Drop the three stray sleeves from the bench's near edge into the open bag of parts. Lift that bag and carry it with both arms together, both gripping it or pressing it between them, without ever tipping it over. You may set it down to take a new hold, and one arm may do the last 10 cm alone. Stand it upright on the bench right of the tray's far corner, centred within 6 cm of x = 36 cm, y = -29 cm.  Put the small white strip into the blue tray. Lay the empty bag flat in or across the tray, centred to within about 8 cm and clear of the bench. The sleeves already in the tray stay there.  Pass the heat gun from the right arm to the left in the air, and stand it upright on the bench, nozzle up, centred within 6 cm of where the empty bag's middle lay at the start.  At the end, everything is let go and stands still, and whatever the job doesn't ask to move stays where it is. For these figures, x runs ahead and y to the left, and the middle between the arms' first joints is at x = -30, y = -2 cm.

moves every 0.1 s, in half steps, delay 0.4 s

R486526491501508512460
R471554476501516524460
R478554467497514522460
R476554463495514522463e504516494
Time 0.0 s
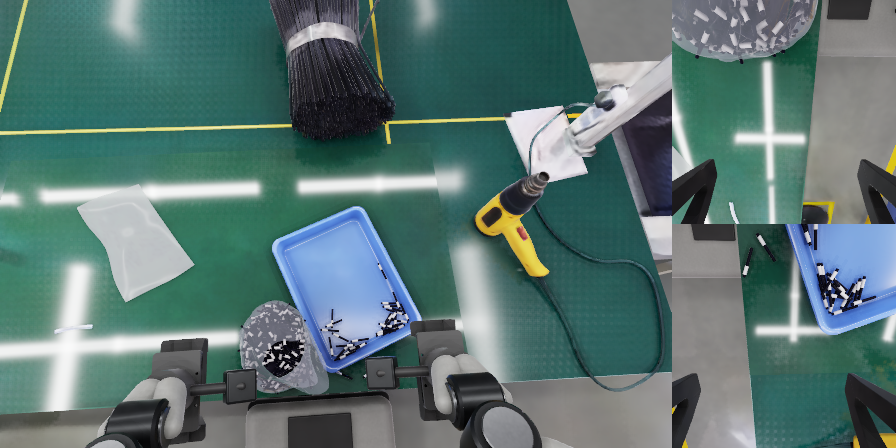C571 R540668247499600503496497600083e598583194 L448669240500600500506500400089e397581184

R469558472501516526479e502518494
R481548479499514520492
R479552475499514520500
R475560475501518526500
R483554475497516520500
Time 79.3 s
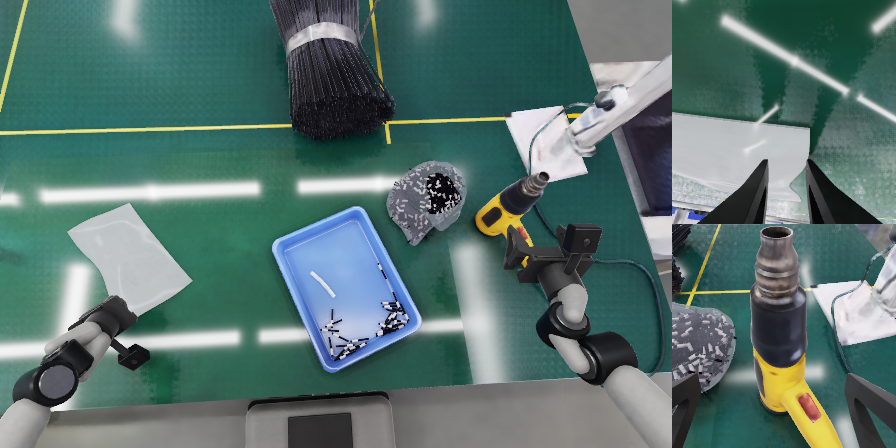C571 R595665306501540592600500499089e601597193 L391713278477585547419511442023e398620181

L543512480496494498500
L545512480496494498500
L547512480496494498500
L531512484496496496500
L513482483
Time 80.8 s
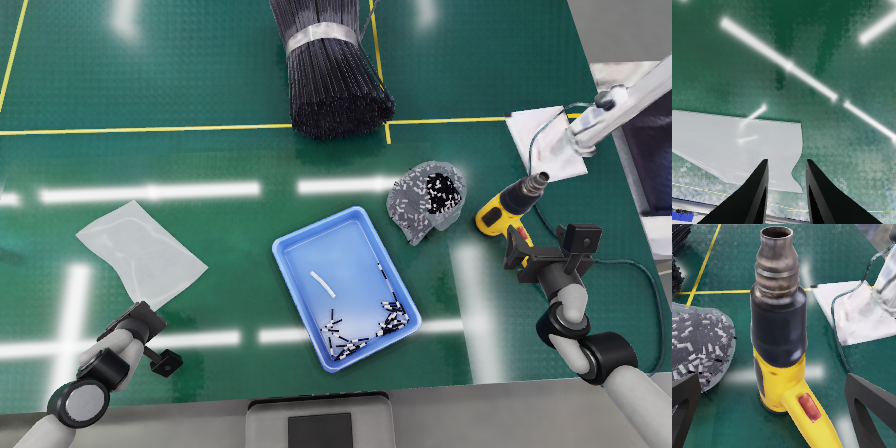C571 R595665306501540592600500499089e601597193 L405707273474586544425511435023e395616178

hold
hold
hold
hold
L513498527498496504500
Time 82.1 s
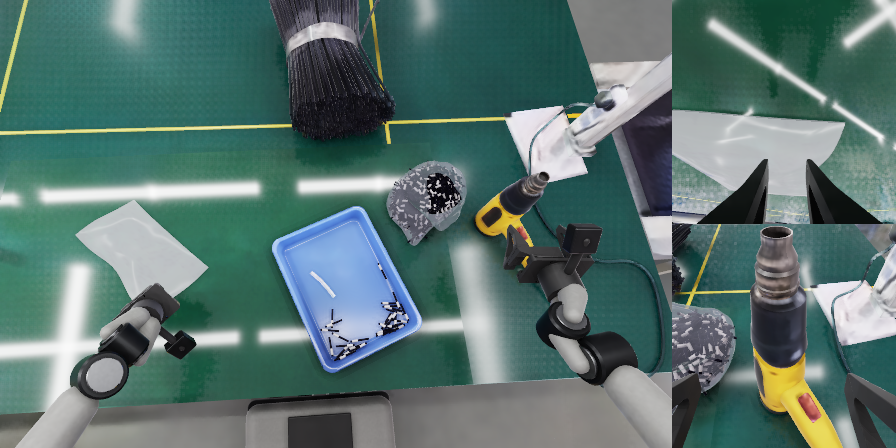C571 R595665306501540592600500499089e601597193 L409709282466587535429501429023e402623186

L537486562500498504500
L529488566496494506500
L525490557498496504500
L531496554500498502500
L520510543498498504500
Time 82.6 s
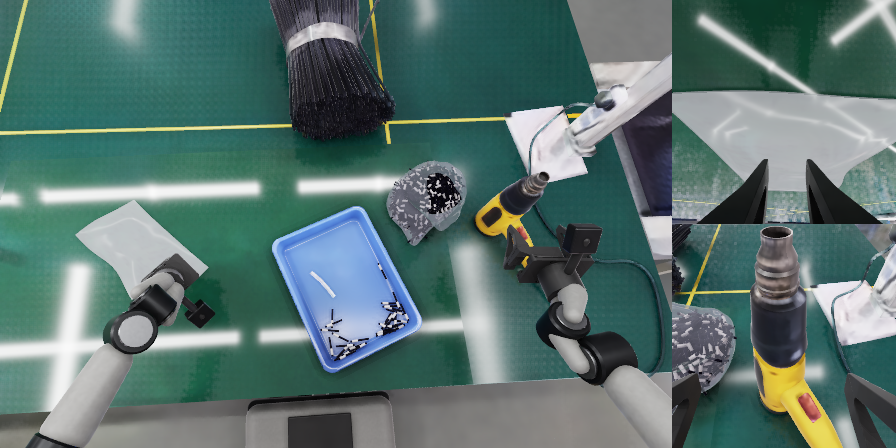C571 R595665306501540592600500499089e601597193 L416707295462587531431496427023e412629198

L520518533498498504500
L524510533500500502500
L519502529
L511502521
L505506512
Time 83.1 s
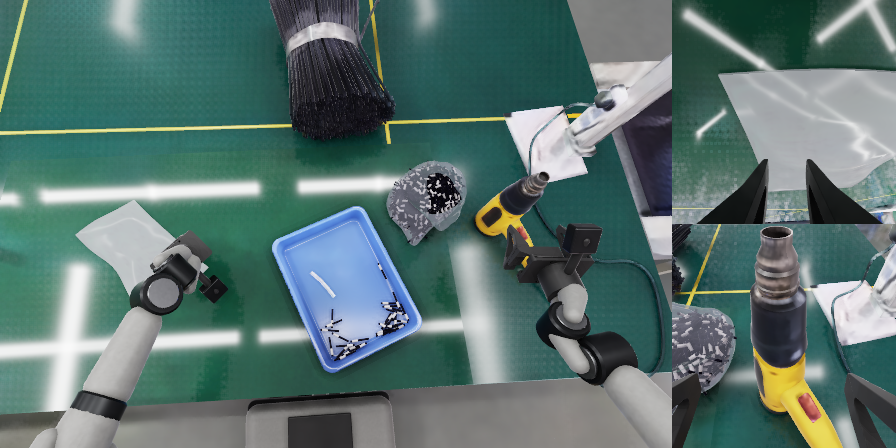C571 R595665306501540592600500499089e601597193 L419710304457586525435489424023e424630209

L502506506
L504504504
L504504506
L504506506
L502508506
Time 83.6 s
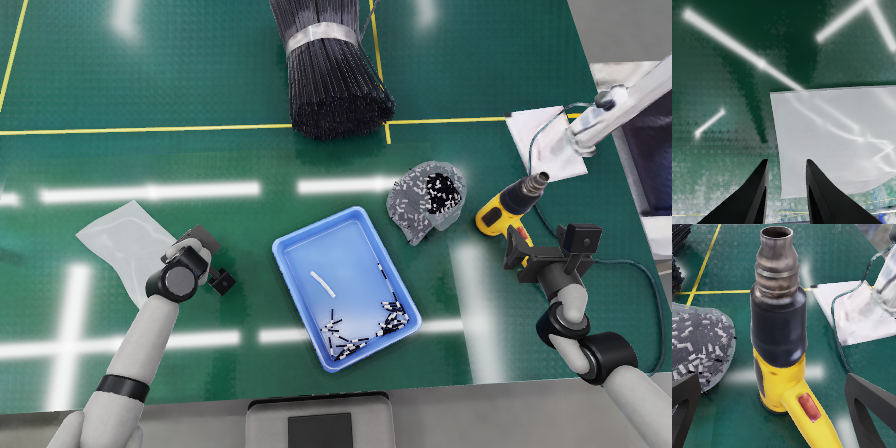C571 R595665306501540592600500499089e601597193 L421713307456586525436489424023e431629214

L502512504
L504514500
L504512496
L504512496
L504512496
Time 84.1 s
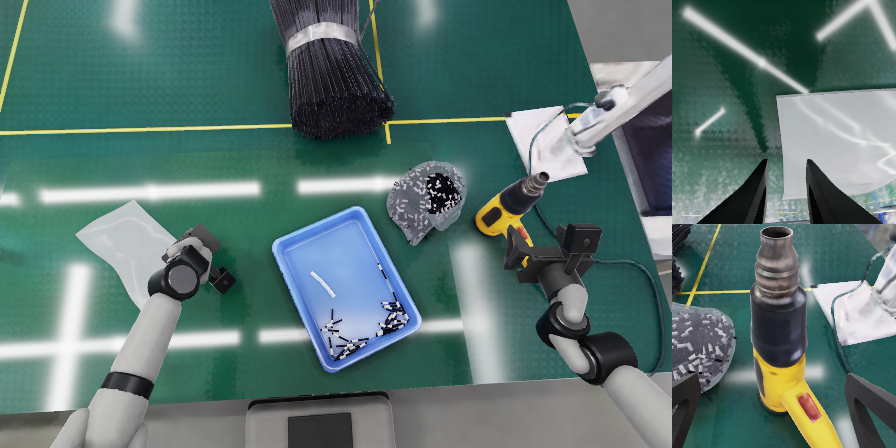C571 R595665306501540592600500499089e601597193 L421713309456586526436490424024e432629215

L504512496
L504510496
L504510496
L504510496
L504510496
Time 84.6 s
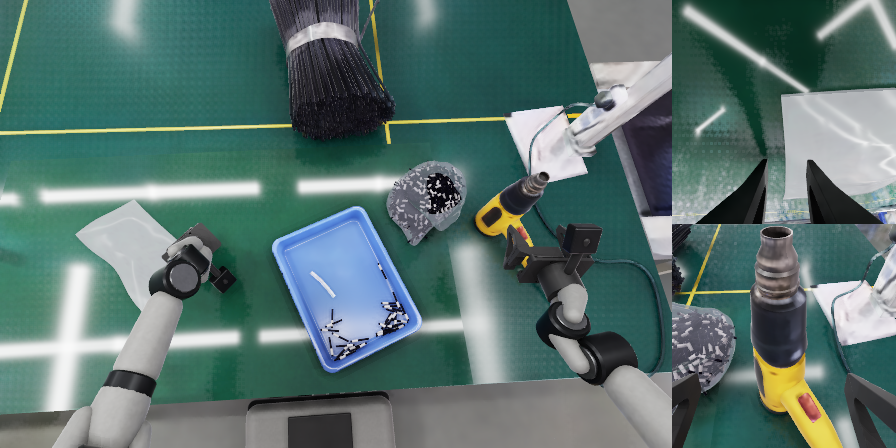C571 R595665306501540592600500499089e601597193 L421713309455586526436490424024e432629215

L504510496
L504510496
L504510496
L504510496
L504510496
L501508490
L495508486
L493508480
L485508477
L487510471
L494510466498502502500
L500512458498504502500
L498512452496506500500
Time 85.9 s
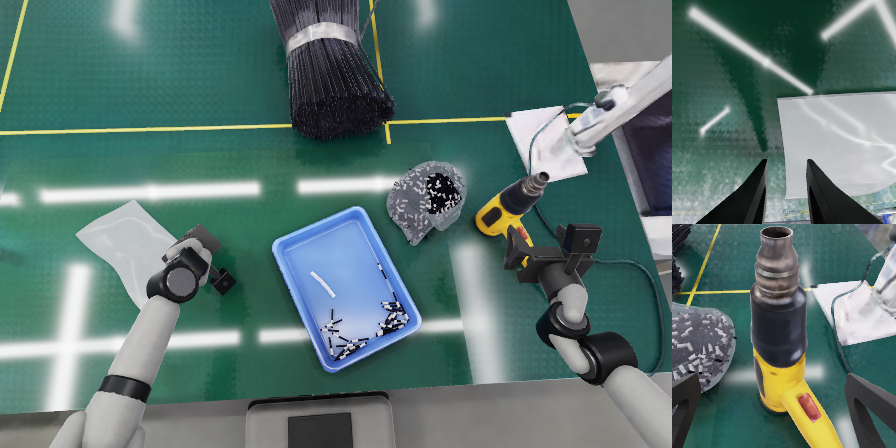C571 R595665306501540592600500499089e601597193 L421713307457586527434491425024e429630212

L495512450496506500500
L493512450496504502500
L495512450498504502500
L497512450498506500500
L495512450496506500500
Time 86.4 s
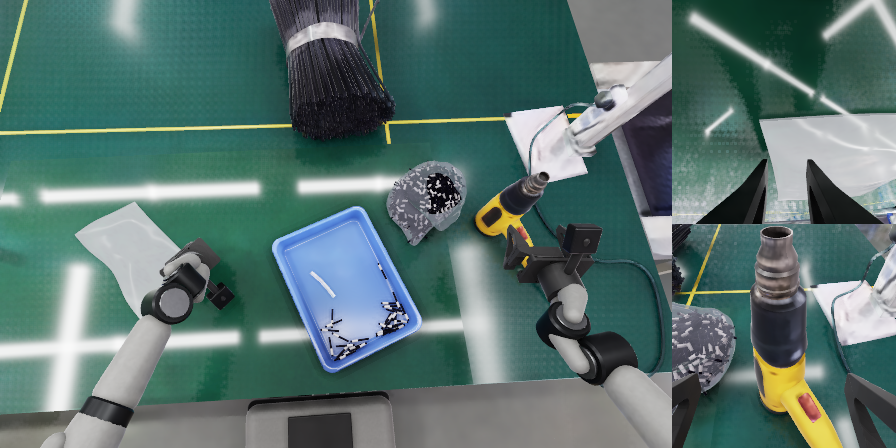C571 R595665306501540592600500499089e601597193 L421713298458586529431491428024e420632204

L495512450496506500500
L495512450498506502500
L495512450498506502500
L495510450496508500500
L495512450496508500500
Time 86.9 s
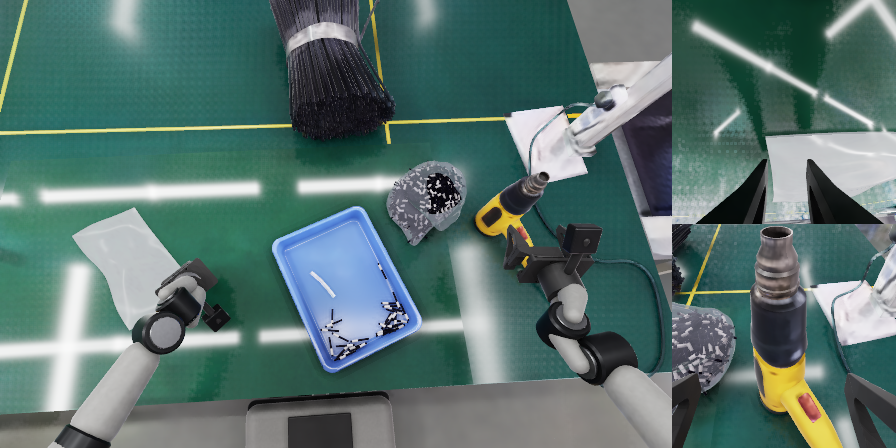C571 R595665306501540592600500499089e601597193 L422713290459586531428491431024e413631196

L496510468
L503482486
L508450498
L504458504
L495476510
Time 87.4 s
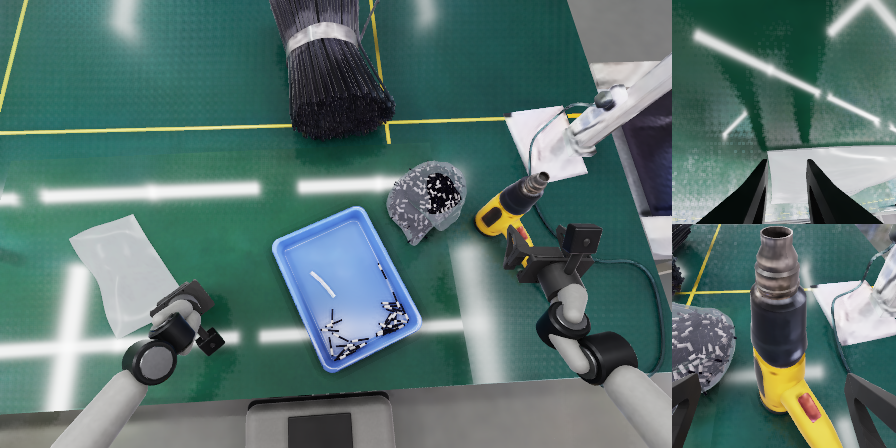C571 R595665306501540592600500499089e601597193 L421713280460586533424489435024e407628190

L496496504
hold
hold
hold
L483498525
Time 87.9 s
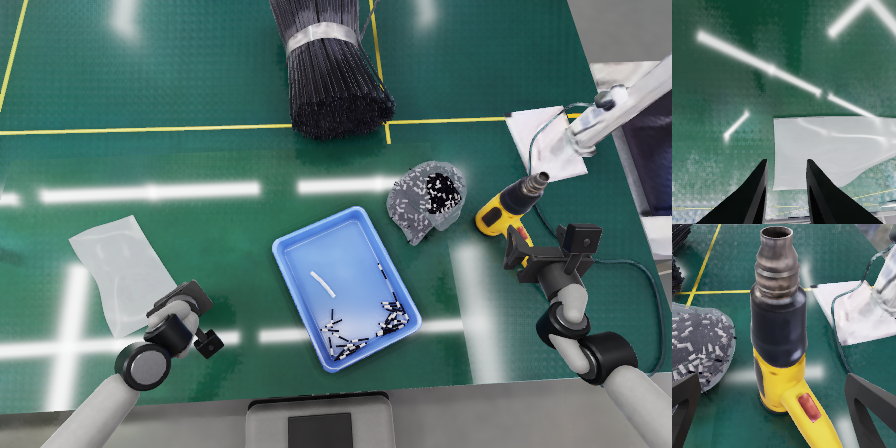C571 R595665306501540592600500499089e601597193 L422707280461586532424490436024e405625190

L467496550500504500500
L465488562
L472478571506504498500
L472484571504506498500
L469488562504506500500
L477496557504506500500
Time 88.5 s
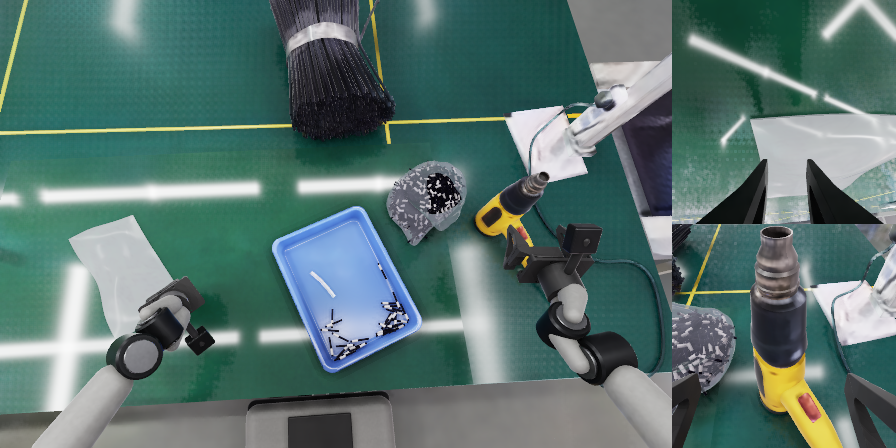C571 R595665306501540592600500499089e601597193 L415708285460586530424487436024e407625193

L485508549
L488514539
L494510534
L496504532502504498500
L501498524
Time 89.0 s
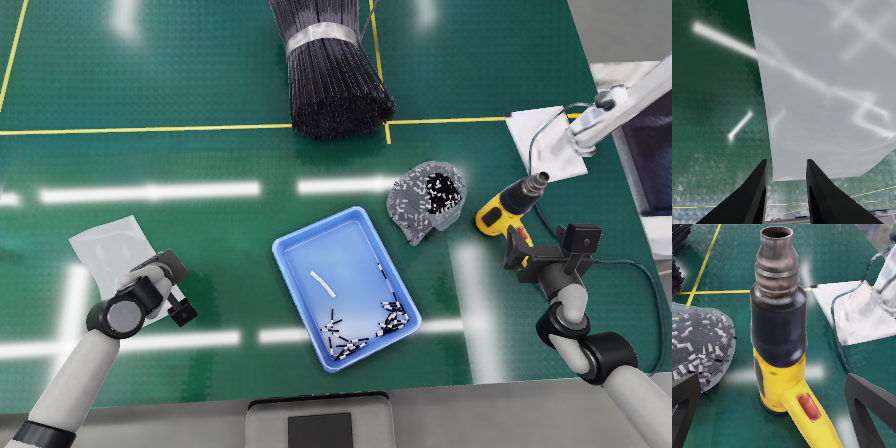C571 R595665306501540592600500499089e601597193 L408708297461586533422488439024e412625201

L503498514
L504504508
L500504506
L500504506
L502504508
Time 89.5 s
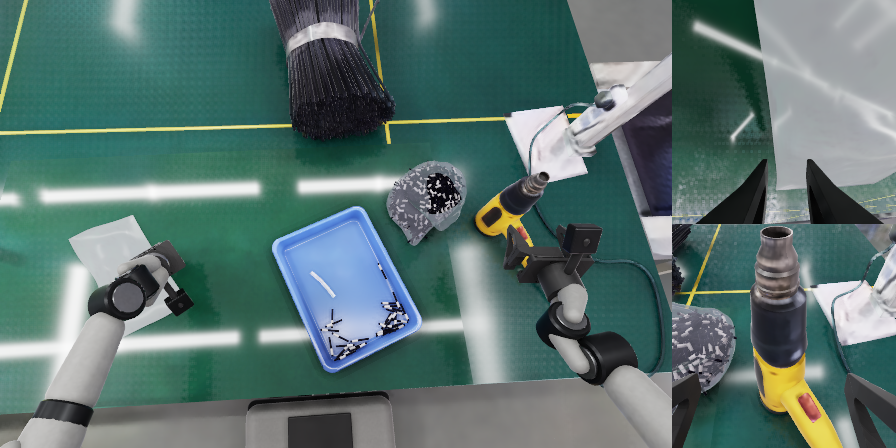C571 R595665306501540592600500499089e601597193 L406711302463587533421489440024e418626207

L504506506
L504504508
L504510506
L504510504
L504510500
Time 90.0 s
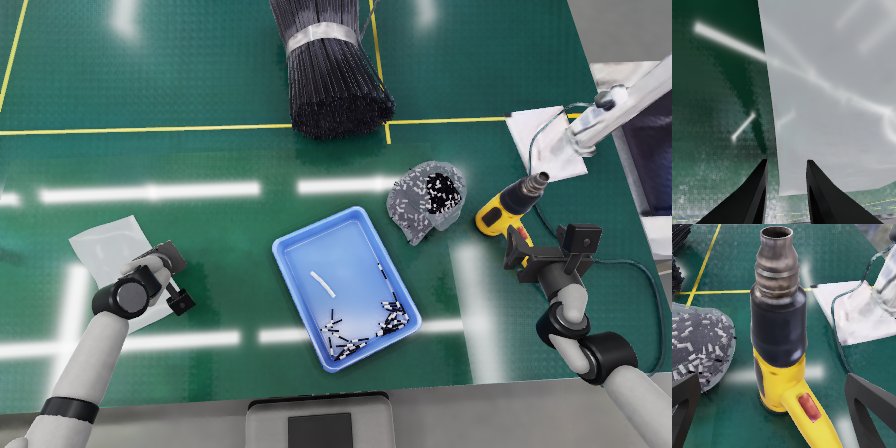C571 R595665306501540592600500499089e601597193 L406713302462587533421489440024e419626208

L504508498
L506508498
L504508498
L504508498
L506506498
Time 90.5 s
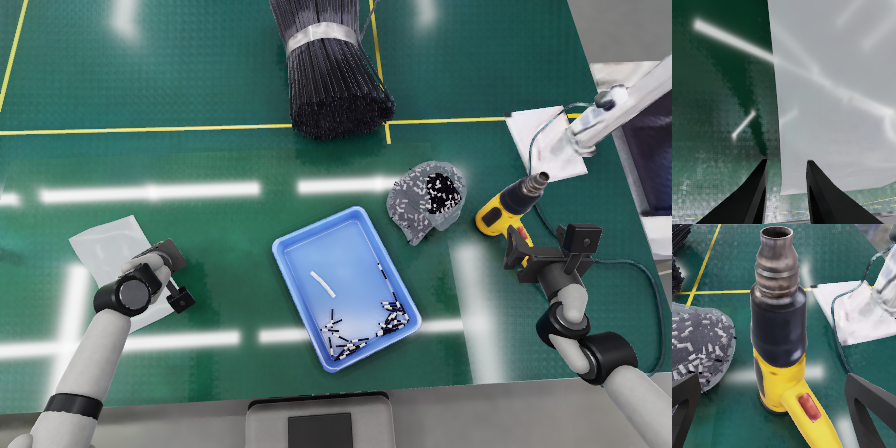C571 R595665306501540592600500499089e601597193 L406713303462586534421489440024e420626209

L506508498
L504506498
L504506498
L504506498
L504506500
L504506498
L504506498
L500506496
L494506492
L491506488
L489506487
L487508475
L494510468500502500500
L492510458498504502500
L488510453498504502500
L487510449
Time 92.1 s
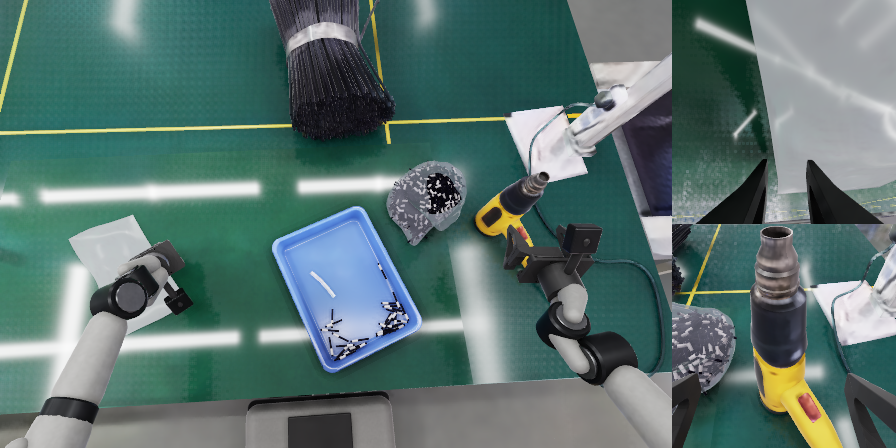C571 R595665306501540592600500499089e601597193 L405713302463586535420490440024e418626206

L487510449498504500500
L487510449
L487510449498504502500
L489510449498504502500
L490510451498504500500
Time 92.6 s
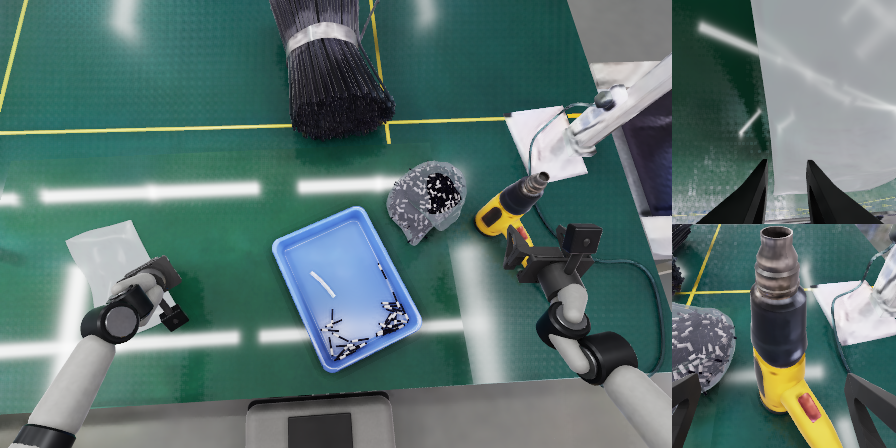C571 R595665306501540592600500499089e601597193 L404713292464586537418491444024e409625197

L488510451498504500500
L490510451498506500500
L490510451496506500500
L491510449496506500500
L491510449
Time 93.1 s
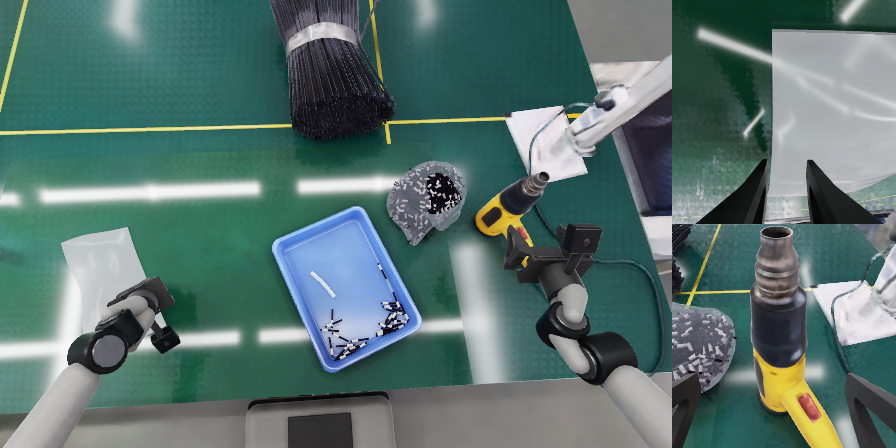C571 R595665306501540592600500499089e601597193 L402713283465585538416490446024e403622190

L490510451498504498500
L494510468
L499480482
L510450493
L506456500
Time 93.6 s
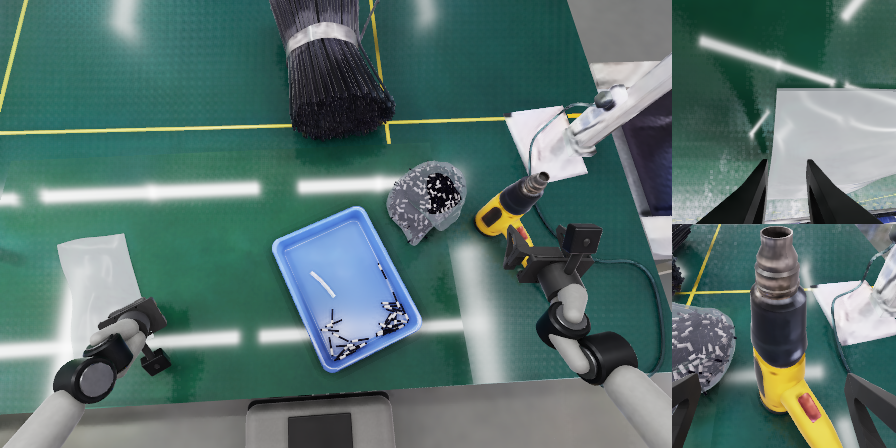C571 R595665306501540592600500499089e601597193 L400713274467585540414490450024e398617184

L493474510
L494494504
hold
hold
L489496525500506502500
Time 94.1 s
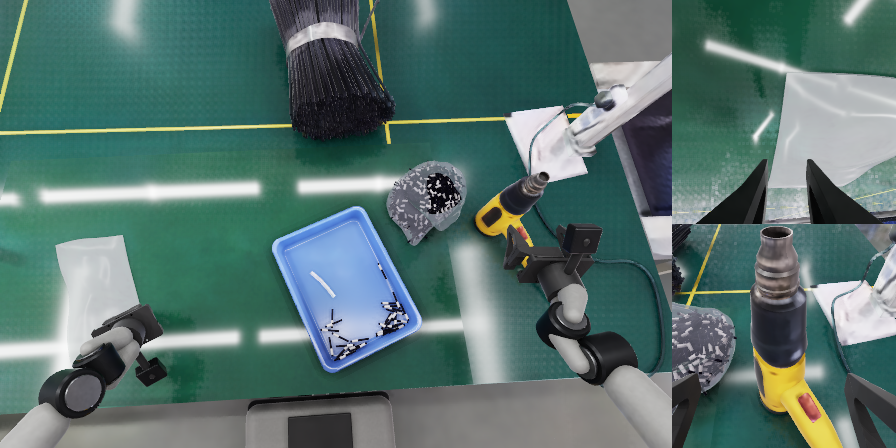C571 R595665306501540592600500499089e601597193 L401707272468586539414490451024e396612183

L481494551500510500500
L480488575504512500500
L492482584506512498500
L501488554504508498500
L504504538502508498500
L500516534502510500500
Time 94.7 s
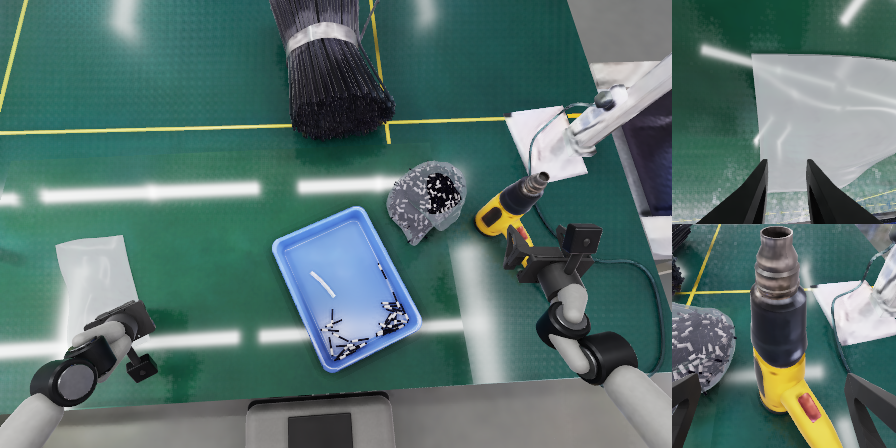C571 R595665306501540592600500499089e601597193 L396707277468587539412488455024e398614186

L496518534502508500500
L502510532502506498500
L507500524
L505500516
L503504510
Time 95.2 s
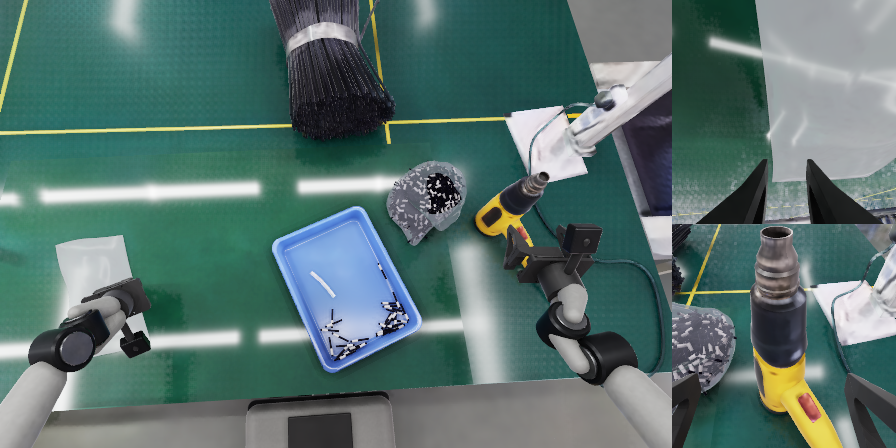C571 R595665306501540592600500499089e601597193 L394710286471586541409488460024e402619192

L502508508
L504508508
L504506506
L504506506
L504510506
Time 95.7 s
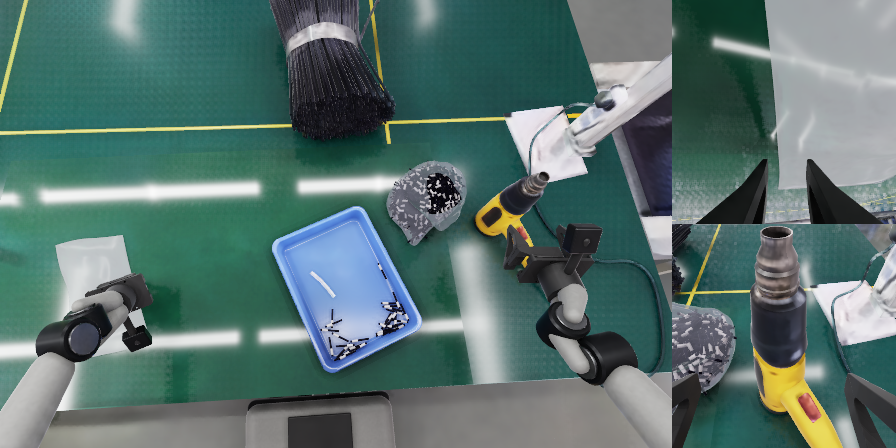C571 R595665306501540592600500499089e601597193 L394712289472586542409489461024e405621195

L504510506
L506508502
L504506500
L506506500
L506506500
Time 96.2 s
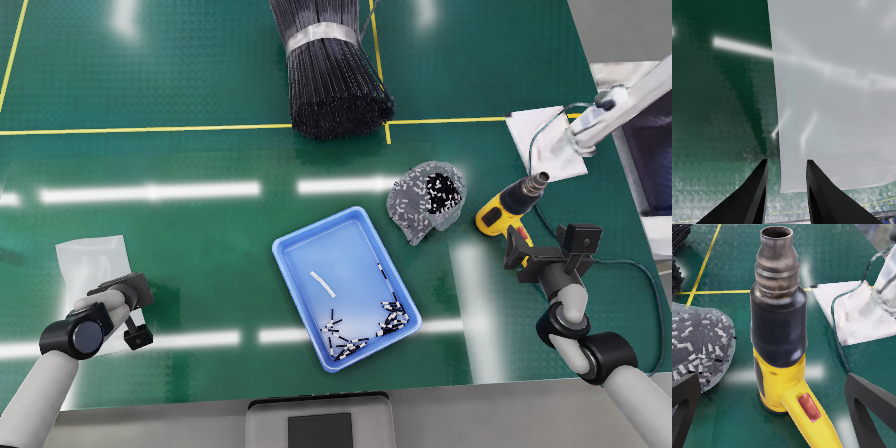C571 R595665306501540592600500499089e601597193 L394713290472586542408489461024e406622196

L504506500
L504506500
L504506498
L504504498
L504504498
L504504498
L504504498
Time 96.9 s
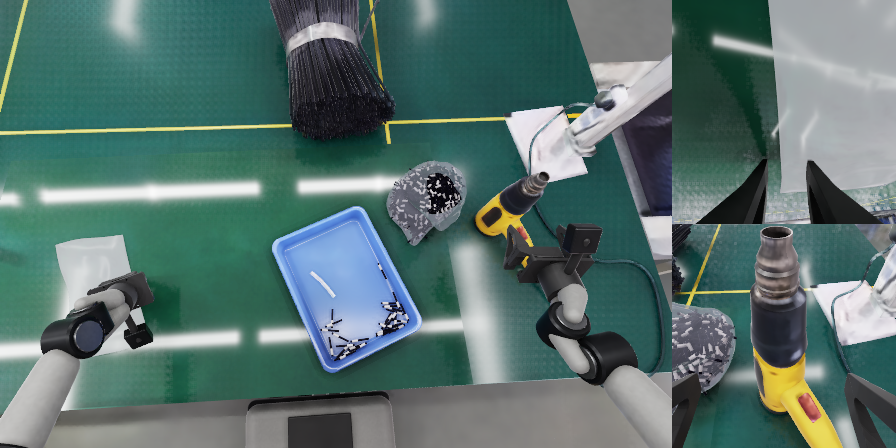C571 R595665306501540592600500499089e601597193 L394713290472586543408489461024e406622196

L504504498
L504506498
L498504496
L492504494
L488504491
L483506489
L485508479
L488510467498502502500
L484508453
L487510447
L485510445496502502500
L487510445
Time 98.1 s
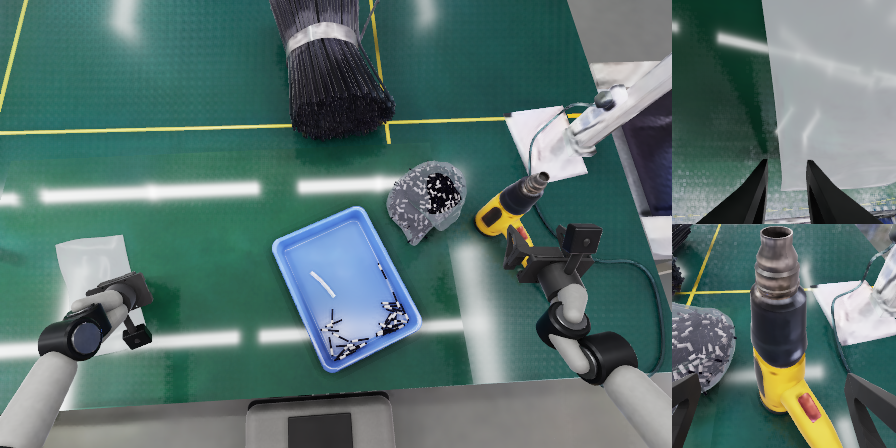C571 R595665306501540592600500499089e601597193 L393713289473585545408491463024e405621194

L487510445496504500500
L489510445494504500500
L489508447
L489510445496504500500
L491510445
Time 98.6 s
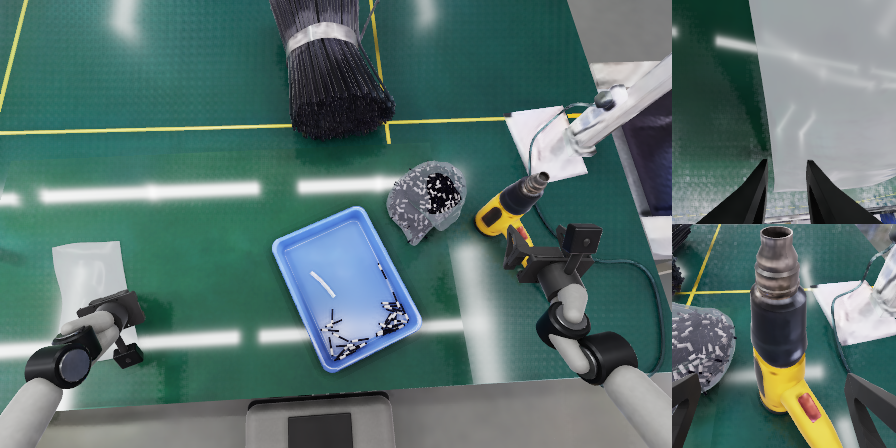C571 R595665306501540592600500499089e601597193 L391713279474585546407490465024e400618187

L489510445496504500500
L489510445496504500500
L489510445496504500500
L489510443494504500500
L491510443494504500500
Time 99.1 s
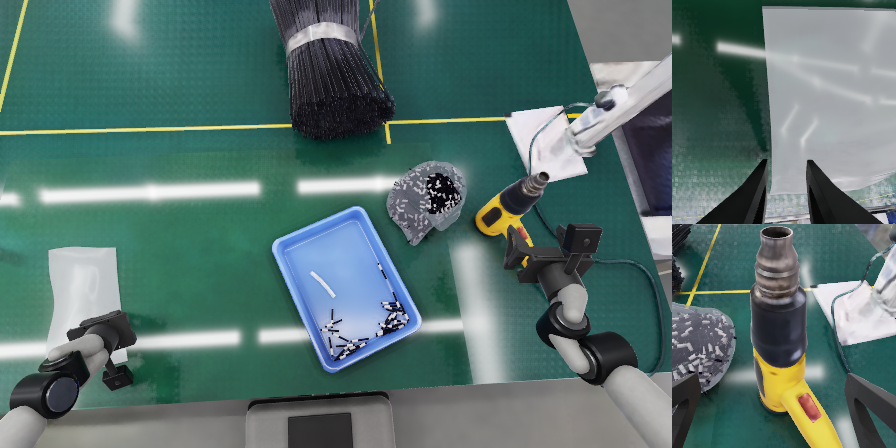C571 R595665306501540592600500499089e601597193 L388713269475585547406490469024e395612181

L489510445494504500500
L491510445496504500500
L492510460
L501480474
L511450485
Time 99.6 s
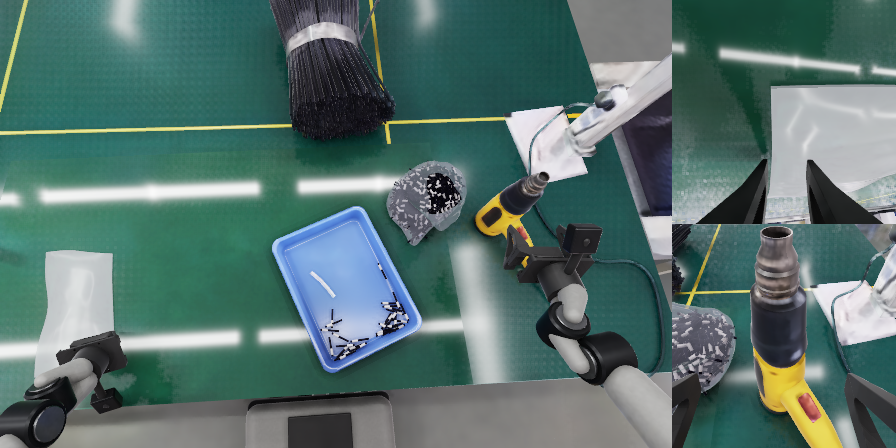C571 R595665306501540592600500499089e601597193 L386713261477585548405490472024e393607177

L504456494
L489470511
L492488506
L496494502
L496498500
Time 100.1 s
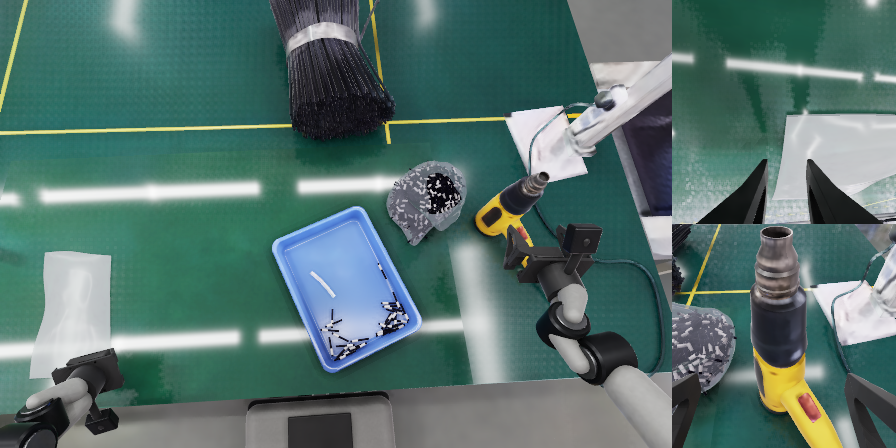C571 R595665306501540592600500499089e601597193 L388708255479586546404490474024e392601175

L498496502
L500496502
L498496502
hold
hold
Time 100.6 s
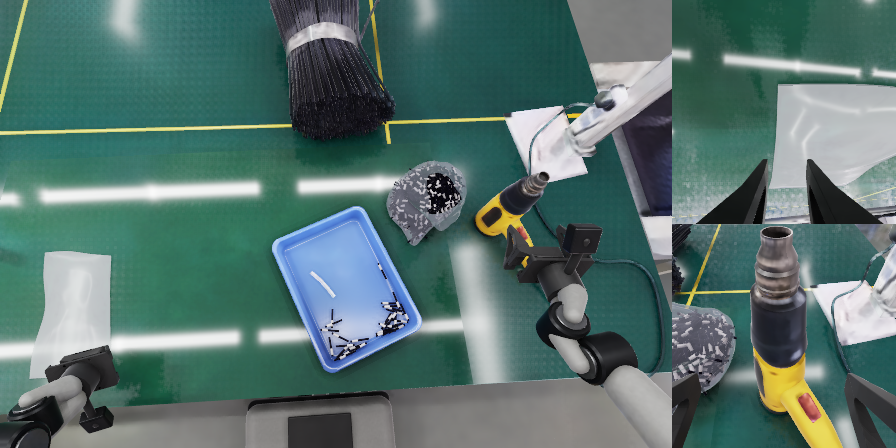C571 R595665306501540592600500499089e601597193 L387708255478586546404490473024e391599175

hold
L504498504500500498500e500502500
L509496516504496494500e500506502
L514492535513490487500e502512504
L524490547517484481500e504518506
L531480568523480475500e504526508
L534470584530476471500e505530510
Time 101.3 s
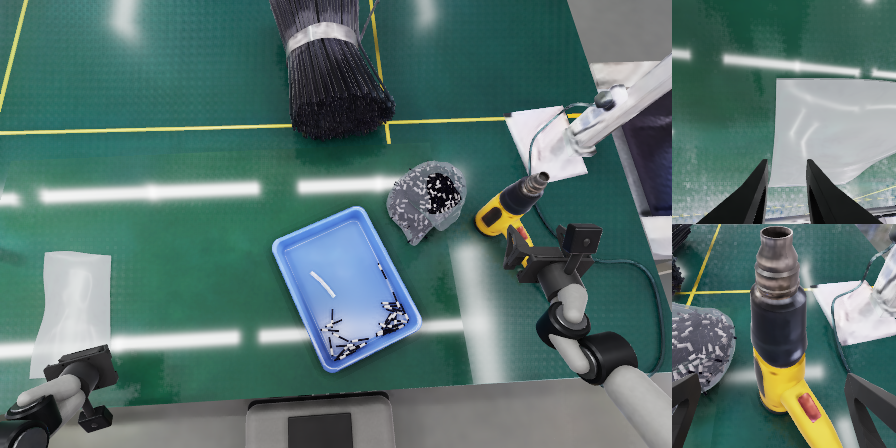C571 R595665306501540592600500499089e601597193 L387706257478586546404490472024e392599175

L529466590532472466500e507534512
L525464589534468462500e509540514
L517448601538462458500e509542514
L507442598540458456500e513544515
L497444588538454454500e515548515
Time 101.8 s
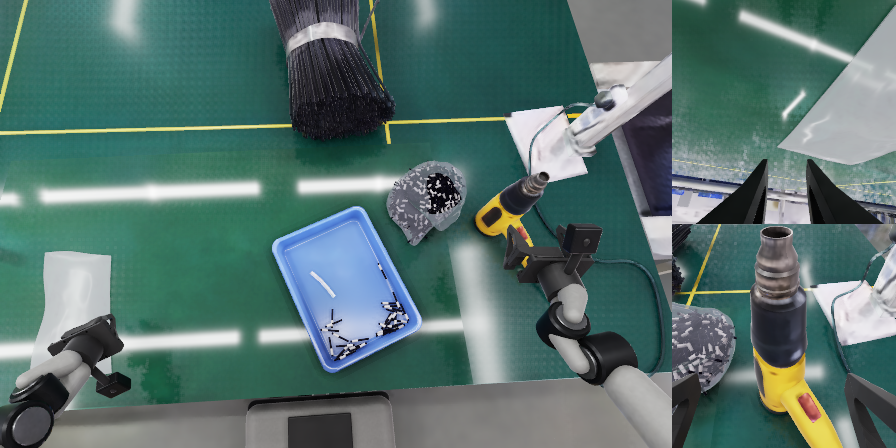C571 R595665306501540592600500499089e601597193 L392700273485579559412518455024e392604177

L484448577539450450500e517550515
L470450569539446448500e519550517
L457458556535442446500e523550517
L450468541531440446500e525550517
L443482525529438443500e527548517
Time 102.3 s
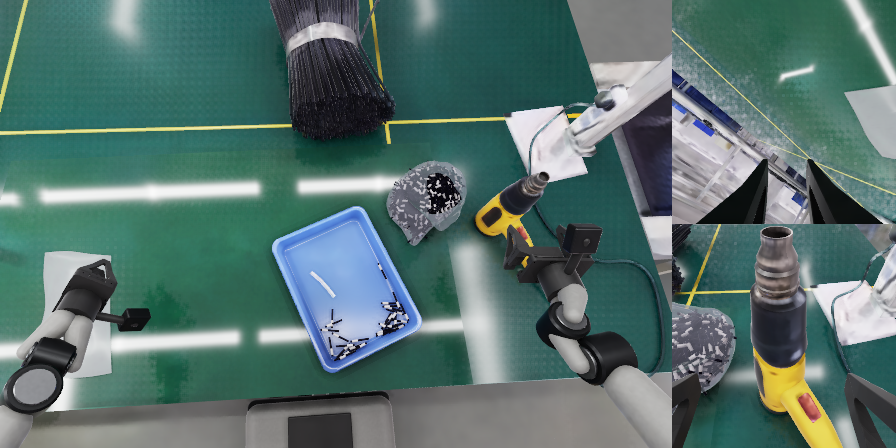C571 R595665306501540592600500499089e601597193 L391682298485559579450565442024e395613181

L442504507525438443500e527548515
L446524491517438443500e529546516
L457542480513440441500e531546514
L469552472509442440500e531544514
L480566463505444442500e533540514
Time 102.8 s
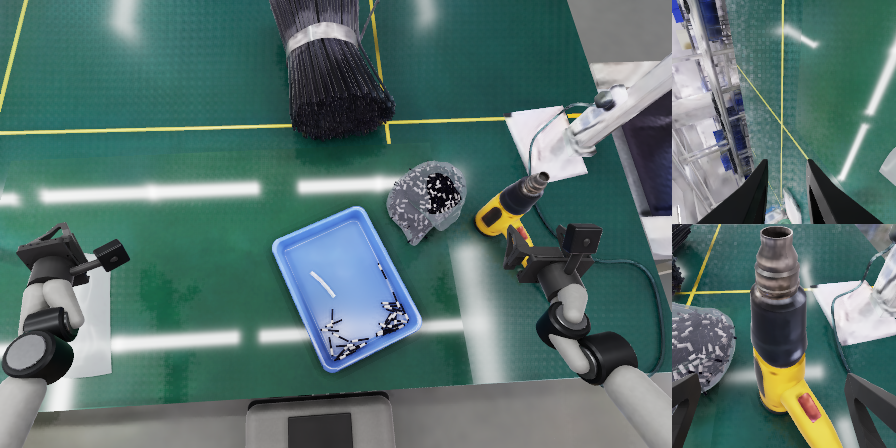C571 R595665306501540592600500499089e601597193 L377672308466547581518588456024e401624185

L498574460501450442500e533538512
L512578459497454444500e531534512
L524578459495460448500e531530512
L536572462493466450500e530528510
L542564466492470454500e528526507
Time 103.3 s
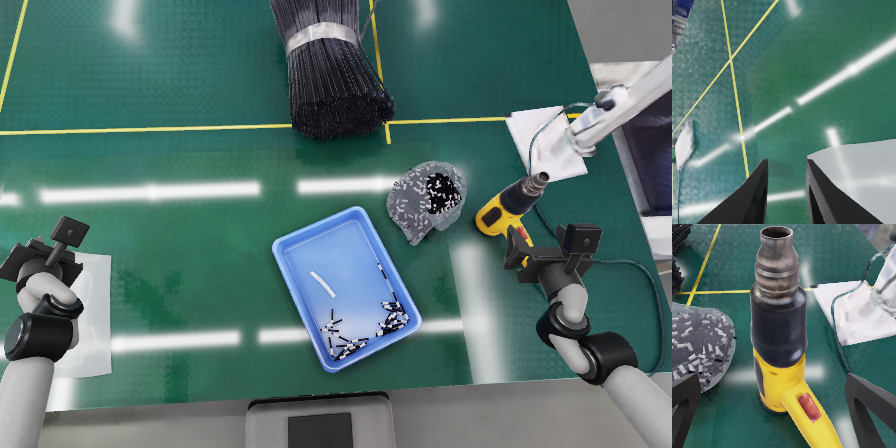C571 R595665306501540592600500499089e601597193 L369683301458562566575565487024e407632189

L544558468492474460500e524522507
L543552472494480466500e522520505
L537542476493486472500e518516503
L527534479493488480500e514512501
L519524485495492486500e510508501
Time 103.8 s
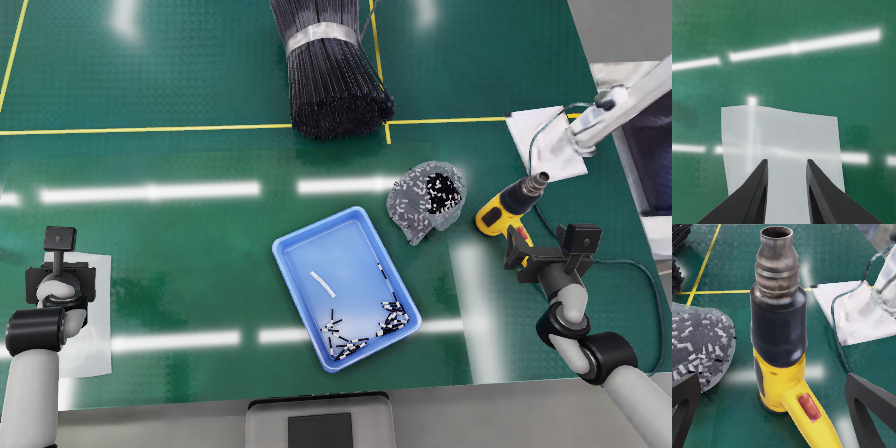C571 R595665306501540592600500499089e601597193 L377697294471580552595528510024e413638192

L509516490496496494500e506506498
L502510492
L502510492
L502510492
L500510492
